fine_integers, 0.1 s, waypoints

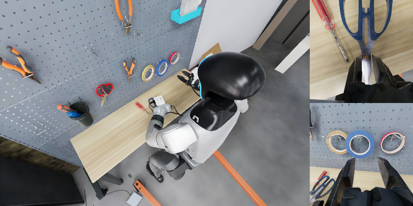R 315 -217 219, 98 17 -2, 17 -98 0, 42. L 265 -16 52, 44 -14 -89, -29 -96 0, 18. Camera -74 287 835, 44 -34 -83, -61 -79 0
31489,-21661,21902,-21527,-1843,-21074,4165,26489,-1568,5186,29524,-4361,7212,1764

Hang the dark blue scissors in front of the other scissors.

31472,-21631,21822,-21367,-1736,-21093,4219,27368,1018,8051,28428,-2959,10190,0
